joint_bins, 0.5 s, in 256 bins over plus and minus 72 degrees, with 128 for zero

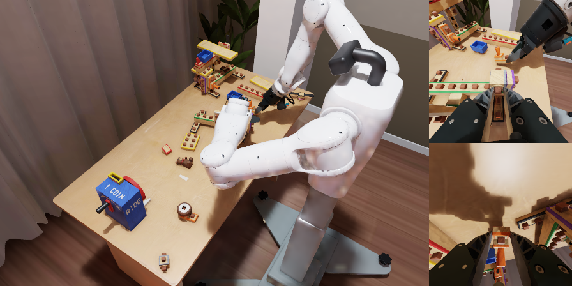R joints 28 -64 -98 -108 -19 20 -10, 419 -295 45, 49 15 -86, 5 98 20, 30. L joints 27 -64 0 -93 -64 35 -2, 413 -142 104, 22 -67 -70, -95 -31 0, 13. Camera -79 816 1036, 39 -58 -71, -83 -56 0

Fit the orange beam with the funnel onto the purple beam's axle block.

131 131 139 150 165 64 139 0 128 128 128 128 128 128 128 0
